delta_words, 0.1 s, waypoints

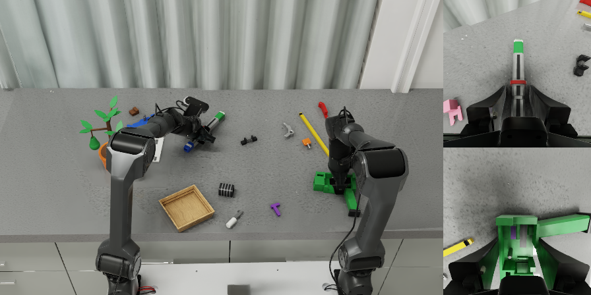R 339 1041 927, 14 99 -1, -13 0 -99, 58. L -58 1046 1134, 39 73 56, 82 0 -57, 41. Camera 1065, 0 70 71, 100 0 0

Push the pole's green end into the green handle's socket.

R up 1 tipaway 0 close 40 L right 1 down 2 near 1 tipnear 1 open 1
